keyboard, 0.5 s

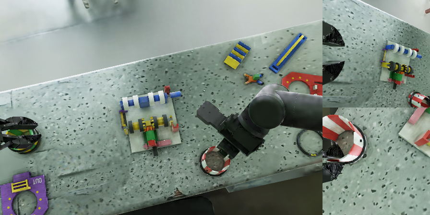R 200 947 171, 1 100 1, 67 -1 74, 6. L -352 806 196, 52 82 23, 41 0 -91, 26. Camera 1018, 0 95 31, 100 0 0

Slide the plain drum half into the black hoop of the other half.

R> r1 s1 z19
